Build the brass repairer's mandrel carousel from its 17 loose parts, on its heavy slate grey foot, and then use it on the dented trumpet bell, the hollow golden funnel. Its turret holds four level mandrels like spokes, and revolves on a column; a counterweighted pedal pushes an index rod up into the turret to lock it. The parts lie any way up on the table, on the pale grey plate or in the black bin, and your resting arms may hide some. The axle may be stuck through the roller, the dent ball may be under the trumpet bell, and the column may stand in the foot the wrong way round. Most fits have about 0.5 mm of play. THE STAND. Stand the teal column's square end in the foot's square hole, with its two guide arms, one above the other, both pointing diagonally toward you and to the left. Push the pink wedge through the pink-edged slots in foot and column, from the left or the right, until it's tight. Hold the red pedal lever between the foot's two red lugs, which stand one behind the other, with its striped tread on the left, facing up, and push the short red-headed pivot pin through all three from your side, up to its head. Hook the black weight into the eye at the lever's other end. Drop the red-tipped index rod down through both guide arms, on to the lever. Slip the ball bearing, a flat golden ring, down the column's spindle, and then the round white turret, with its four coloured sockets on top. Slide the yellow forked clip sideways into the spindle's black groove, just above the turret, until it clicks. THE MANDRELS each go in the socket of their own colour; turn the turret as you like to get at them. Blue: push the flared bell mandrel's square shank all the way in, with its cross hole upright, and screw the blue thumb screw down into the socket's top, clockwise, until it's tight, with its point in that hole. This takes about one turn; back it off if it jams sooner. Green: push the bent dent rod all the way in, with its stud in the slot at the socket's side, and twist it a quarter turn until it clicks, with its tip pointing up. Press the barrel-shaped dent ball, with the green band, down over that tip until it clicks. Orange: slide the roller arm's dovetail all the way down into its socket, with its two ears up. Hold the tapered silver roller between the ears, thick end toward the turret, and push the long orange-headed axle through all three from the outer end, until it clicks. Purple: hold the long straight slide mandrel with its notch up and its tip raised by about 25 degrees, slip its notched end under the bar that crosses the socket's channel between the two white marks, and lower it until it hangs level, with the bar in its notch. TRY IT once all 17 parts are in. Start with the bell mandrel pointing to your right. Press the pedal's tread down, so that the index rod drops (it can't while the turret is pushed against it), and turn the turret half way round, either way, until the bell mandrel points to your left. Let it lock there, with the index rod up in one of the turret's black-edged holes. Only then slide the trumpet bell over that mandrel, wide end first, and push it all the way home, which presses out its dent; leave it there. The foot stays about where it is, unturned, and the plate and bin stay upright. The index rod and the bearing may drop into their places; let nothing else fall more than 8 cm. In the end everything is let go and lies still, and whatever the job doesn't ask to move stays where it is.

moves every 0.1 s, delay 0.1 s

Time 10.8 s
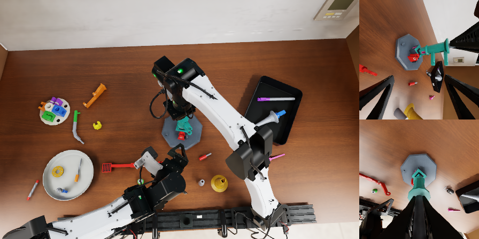C569 R507688322502600502590497544014 L501697293525550583547419535095

R503501502500567501490
R503501502499567501490
R504501501499564501490
R503502501499560500490
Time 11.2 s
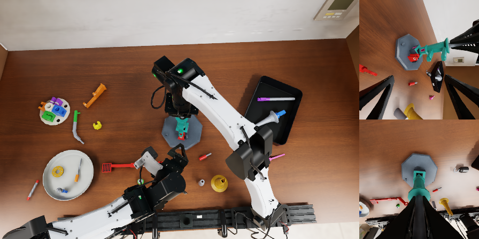C569 R506688321503600501599497484014 L501697293525550583547419535095

R503502500500554500490
R504502501500549500490
R504502501500542500490
R505502500499537500490
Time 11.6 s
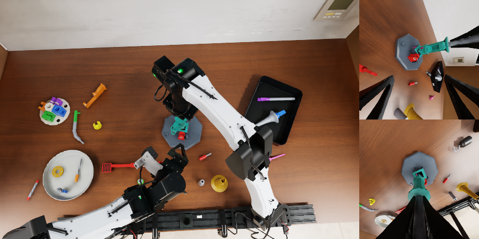C569 R505688321503600499579498438014 L501697293525550583547419535095

R505502499499530499490
R505502499499524499490
R505502499500516499490
R505502499500510499490
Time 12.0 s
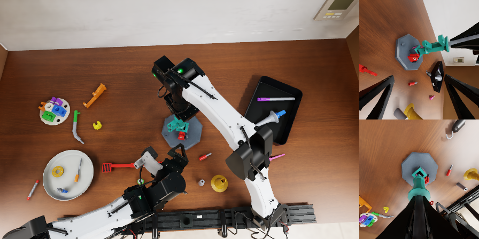C569 R504688321502600498560497420014 L501697293525550583547419535095

R506502499500507499490
R506502500500505499490
R506501500500504499490
R505501500500503499490
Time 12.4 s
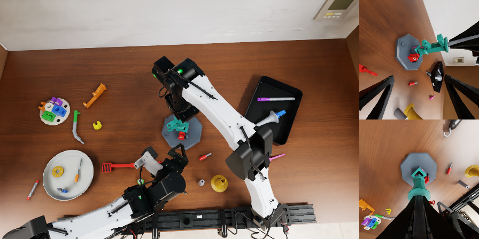C569 R505689321503600498556497417014 L501697293525550583547419535095

R504499500
R504498500
R503497501
R503496501
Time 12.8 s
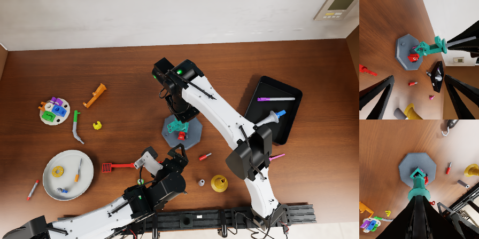C569 R505690320504600496554495416014 L501697293525550583547419535095

R502494502
R502494502
R501495501
R501497501
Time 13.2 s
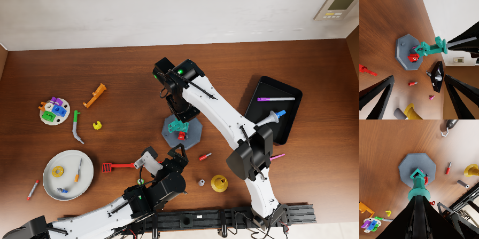C569 R505690320504600497554496416014 L501697293525550583547419535095

R500498501
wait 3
R500500503501500501490
R501501505502500502490
R501501504
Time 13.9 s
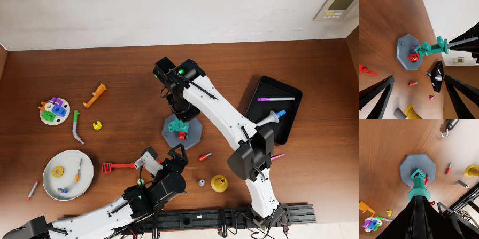C569 R506689321503600499554497416014 L501697293525550583547419535095

R502501500
R501502498
R501503498
R501503498
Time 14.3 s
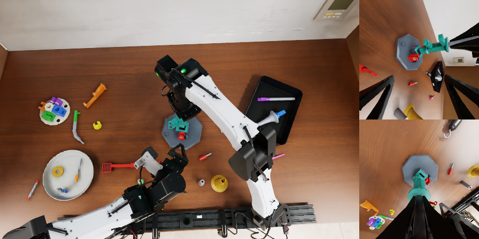C569 R506688322501600500553499415014 L501697293525550583547419535095

R501503498
R500502498
R500501499
hold
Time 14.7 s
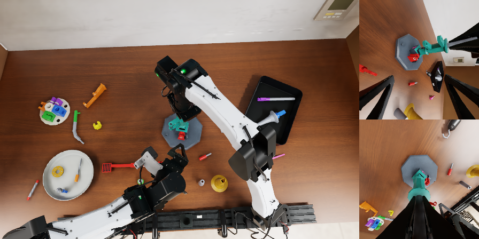C569 R506689322502600499553498415014 L501697293525550583547419535095

hold
R499502499
R499503498
R499502498
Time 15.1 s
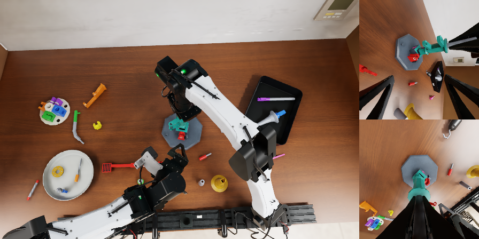C569 R506689322502600500554499416014 L501697293525550583547419535095

R499501498
R498500499
R498500499
R498500499
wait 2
R499500499499500499490
R499501498498499499490
R498500501500500500490
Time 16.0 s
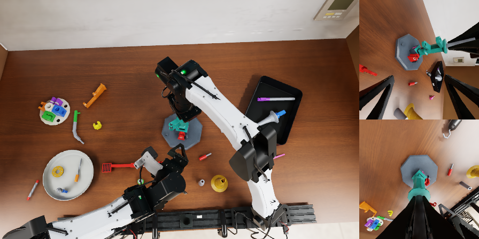C569 R506690322502600499554498416014 L501697293525550583547419535095

R498500503
R498500503
R499500502
R498500502
R498500502
R498500502
R498500502
R499502501
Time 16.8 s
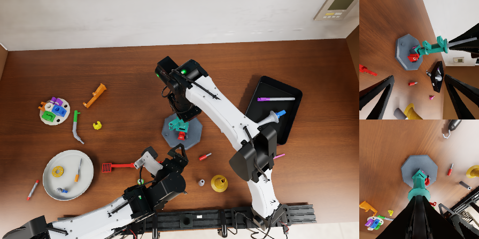C569 R506689322502600500554499416014 L501697293525550583547419535095

R500503500
R500504500
R500504500
R500504500
R500504500
R500503500
hold
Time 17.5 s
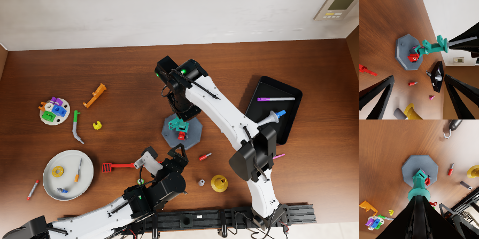C569 R506689322502600500554499416014 L501697293525550583547419535095

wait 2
R499501499
R498502498
R498503498
R499504498
R500504497
R500505497
R500506497
R500507497
R501507496
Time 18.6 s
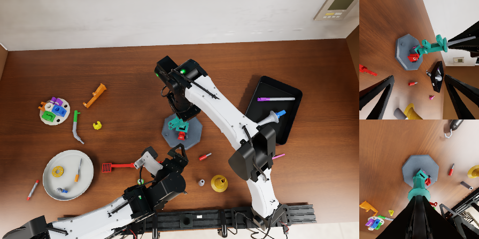C569 R506690322502600500554499416014 L501697293525550583547419535095

R501506496
R501506496
R501505496
R501505496
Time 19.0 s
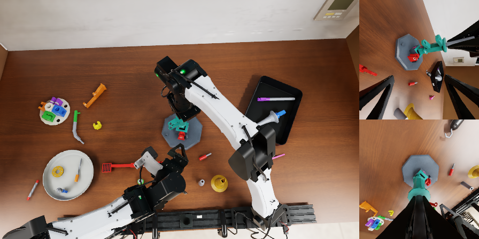C569 R506690322502600500554499416014 L501697293525550583547419535095

R501504496
R501504496
R501504496
R500504496
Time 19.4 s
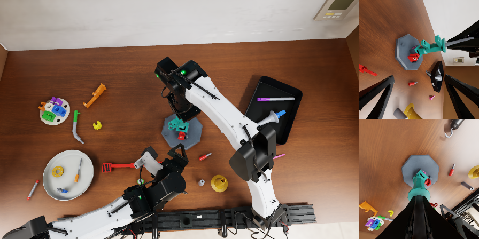C569 R506690322501600500554500416014 L501697293525550583547419535095

R500503497
R500503497
R500503498
R499503498
R500503498
R500503498
R499503498
R499503498
R500503499
R500503499
R500503499
R500501498
R500499498
R500500498
R500501498
R500501498
R500502498
R500502498
R500503498
R500504498
R500505498
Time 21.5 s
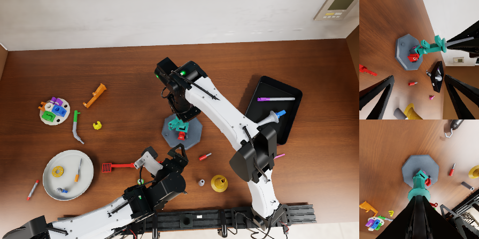C569 R506690322501600501553500415014 L501697293525550583547419535095

R500505498
R500504499
R500504499
R500504499
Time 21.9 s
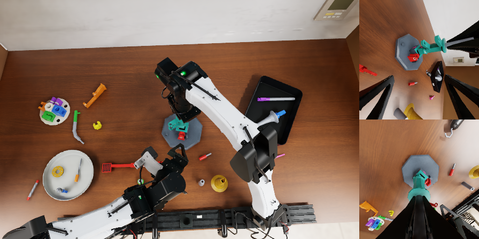C569 R506690322501600501553500415014 L501697293525550583547419535095

R500504499
R500504499
R500504499
R500504499
R500504499
R500504499
R500504499
R500504499
R500504499
R500501499
R501498499
R501498499
R500499499
R499498502
R499497501
R500498501
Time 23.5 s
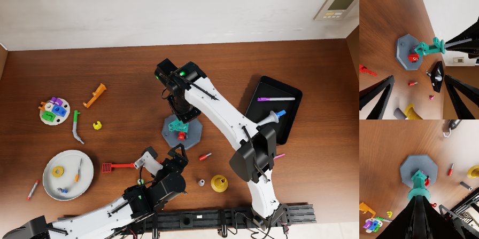C569 R506691321502600499553498416014 L501697293525550583547419535095

R500499501
R500500502
R500499502
R500497502
R500496502
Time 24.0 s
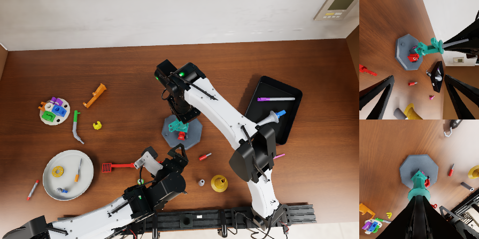C569 R506693321503600499553498416014 L501697293525550583547419535095

R500495502
R500495502
R500495502
R500495502
R500495502
R500495502
R500495502
R500495502
R500495502
R500495502
R499496502
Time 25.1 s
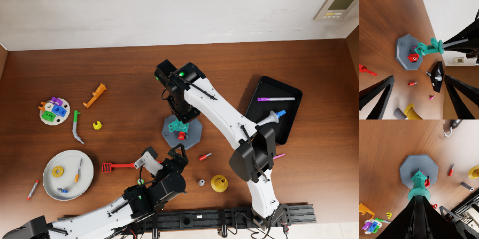C569 R506692321503600499553498416014 L501697293525550583547419535095

R499497501
R499498501
R499499501
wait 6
R500499501
R501500502
R500501501
R500502501
R500502500
R500502500
R500502500
R500502500
R500502500
R500502500
R500502500
R500502500
